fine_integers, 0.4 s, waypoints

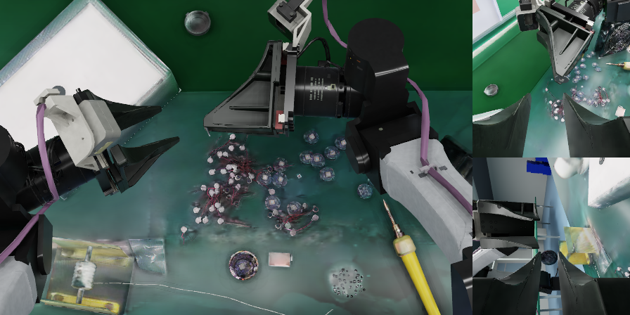R 445 66 172, 10 99 -9, 16 -11 -98, 19. L 428 128 193, 49 -87 -6, -87 -49 -3, 38. Camera 166 51 945, 29 -1 -96, -1 -100 1
44519,6593,17154,-16655,-595,-2011,1946,42798,12772,19332,16202,-9866,15587,3797

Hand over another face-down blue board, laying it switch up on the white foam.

43370,7407,17395,-15761,804,-357,672,41489,10556,18130,14977,-9872,14682,3842
